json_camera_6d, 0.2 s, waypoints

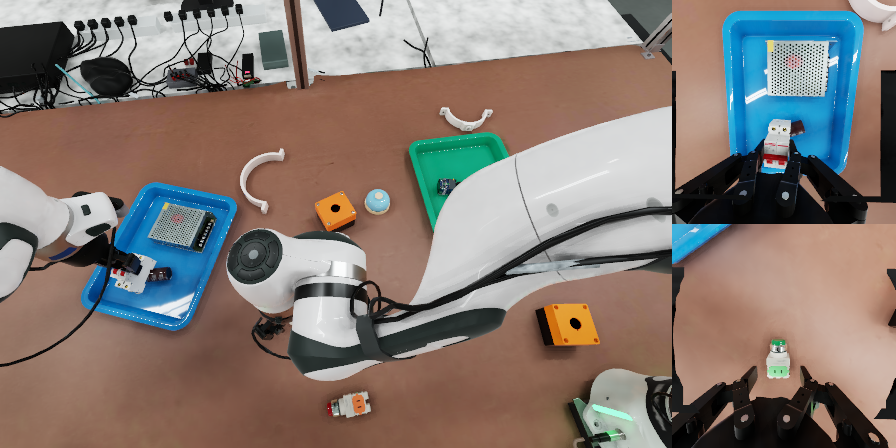R -93 195 674, 3 42 91, 67 -68 30, 72. L -445 92 663, 0 42 91, 98 20 -9, 39. Camera 723, -1 -42 -91
{"right": {"position": [-0.093, 0.195, 0.674], "rotation": [-0.744, -0.594, 0.305, 0.667, -0.683, 0.296], "gripper": 0.072}, "left": {"position": [-0.445, 0.092, 0.663], "rotation": [0.217, -0.884, 0.413, 0.976, 0.196, -0.094], "gripper": 0.039}}

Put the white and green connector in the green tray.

{"right": {"position": [-0.100, 0.199, 0.690], "rotation": [-0.753, -0.590, 0.291, 0.657, -0.688, 0.307], "gripper": 0.032}, "left": {"position": [-0.448, 0.092, 0.668], "rotation": [0.234, -0.879, 0.415, 0.972, 0.208, -0.108], "gripper": 0.000}}
